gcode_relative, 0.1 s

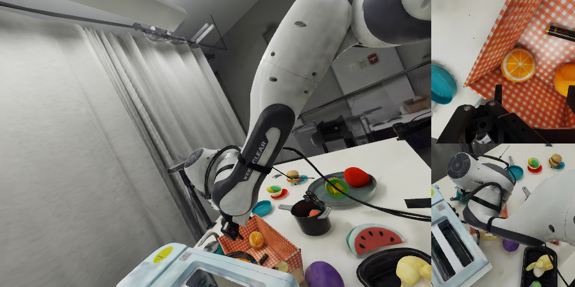R 758 34 123, 19 -36 -92, 12 93 -34, 72. Camera 343 449 469, 66 -75 -6, -69 -58 -44

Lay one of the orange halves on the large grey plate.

G91 G1 X1.5 Y-0.3 Z-2.6 A-0.2 B-0.2 C-0.8 S72.0
